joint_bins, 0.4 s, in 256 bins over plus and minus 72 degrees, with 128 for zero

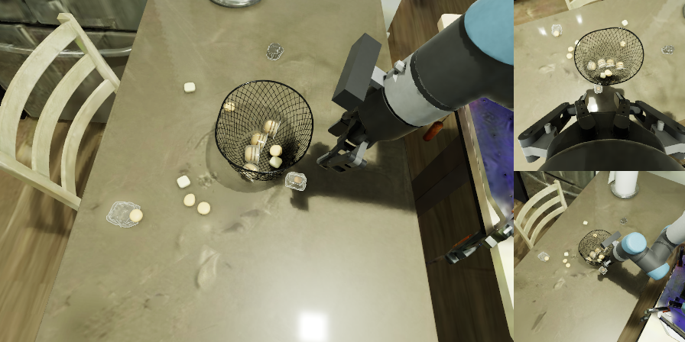R joints -184 -77 149 -184 -95 11, 410 80 153, 36 -12 -92, -29 -96 1, 53. Camera 509 361 591, 3 -46 -89, -100 -9 1

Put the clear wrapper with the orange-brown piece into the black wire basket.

129 173 117 70 123 130 160
